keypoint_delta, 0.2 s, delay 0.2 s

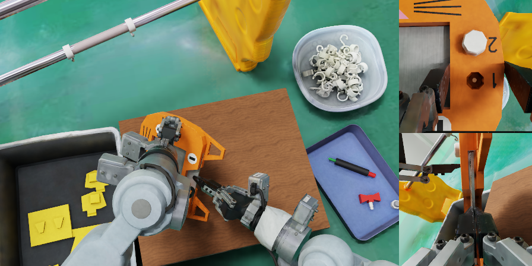R -5 905 242, -79 22 58, 54 70 48, 3. L -54 866 331, 8 75 65, 20 -65 73, 55. Camera 1193, 0 94 35, 100 0 0

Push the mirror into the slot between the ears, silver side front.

R491504505502504502498497498 L500500500498510489503491510
